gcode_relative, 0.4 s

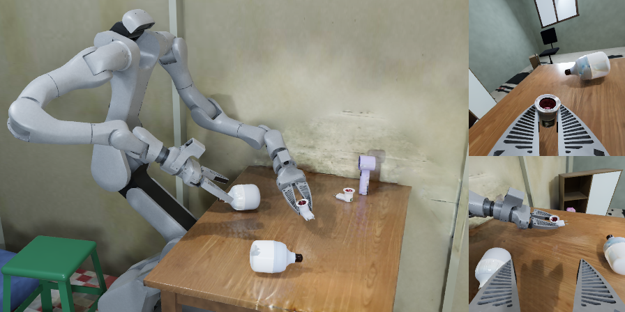R 382 -137 168, 71 43 -56, 46 -88 -10, 119. L 623 -47 98, 53 -74 -41, -85 -45 -29, 35. Camera 961 -1668 885, -32 88 -34, 94 34 0

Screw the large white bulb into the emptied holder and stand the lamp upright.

T1 G91 G1 X-25.6 Y39.0 Z-1.5 A-0.8 B4.7 C1.8 S119.9
T2 G91 G1 X-7.2 Y7.8 Z2.6 A-5.1 B6.5 C1.6 S0.0
